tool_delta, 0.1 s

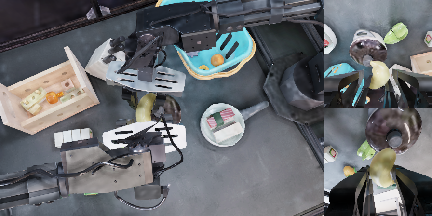R -35 557 161, -5 97 -25, 98 1 -18, 30. L -30 556 128, -2 90 44, -100 2 -9, 55. Camera 704, 1 96 27, 100 -1 0

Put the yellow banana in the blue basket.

R500500500500500500470 L503503502498501499501
